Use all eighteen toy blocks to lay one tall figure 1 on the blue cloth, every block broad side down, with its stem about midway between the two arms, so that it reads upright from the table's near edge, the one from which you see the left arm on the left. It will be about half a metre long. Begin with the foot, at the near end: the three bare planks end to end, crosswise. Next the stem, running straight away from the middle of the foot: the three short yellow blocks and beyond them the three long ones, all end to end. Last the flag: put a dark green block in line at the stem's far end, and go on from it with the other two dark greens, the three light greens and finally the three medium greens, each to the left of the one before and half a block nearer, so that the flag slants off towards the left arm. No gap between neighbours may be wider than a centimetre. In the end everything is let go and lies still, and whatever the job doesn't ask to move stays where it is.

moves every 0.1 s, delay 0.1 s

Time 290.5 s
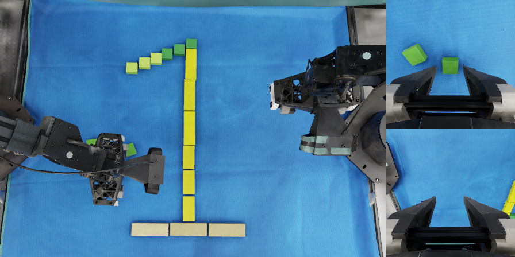C577 R553657299499600498400499501047 L463696267499600500498500400047

L501507500
L500504500
hold
hold
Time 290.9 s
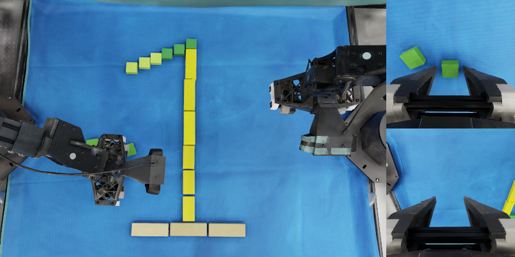C577 R553657299499600498400499501047 L463697267499600500498500400047

hold
hold
hold
hold
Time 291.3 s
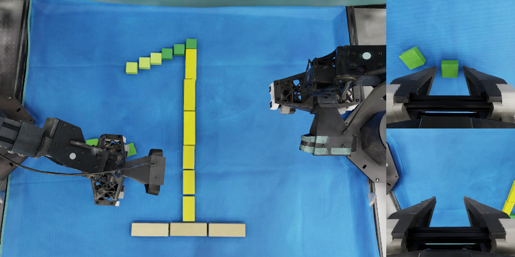C577 R553657299499600498400499501047 L463697267499600500497500400047

L500500500500500500467
L501499500500500500467
L501499500500500500480
L501499500500500500488
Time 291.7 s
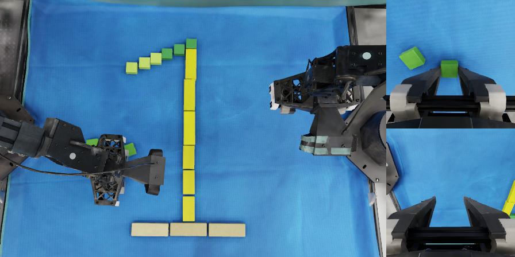C577 R553657299499600498400499501047 L463697267499600500497500400026

L500500500500500500488
L501500500500499500488
L501487500
L501475501
L502469514
L503470526499499497490
